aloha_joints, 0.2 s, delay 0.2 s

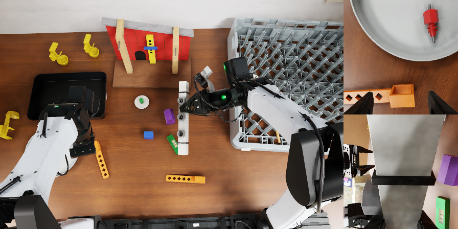R joints 12 108 70 -34 -62 9, 341 -25 137, -4 90 -44, 21 -42 -88, 24. L joints 1 89 58 -60 -17 -105, 252 299 85, -2 28 -96, 97 25 5, 51. Camera 70 27 792, 36 -1 -93, -4 -100 0
[0.018, 1.549, 1.008, -1.040, -0.298, -1.837, 0.54, 0.207, 1.878, 1.228, -0.597, -1.086, 0.159, 0.26]

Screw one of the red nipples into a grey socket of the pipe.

[0.188, 1.645, 1.053, -1.036, -0.403, -1.813, 0.54, 0.277, 1.920, 1.142, -0.419, -1.163, 0.370, 0.12]
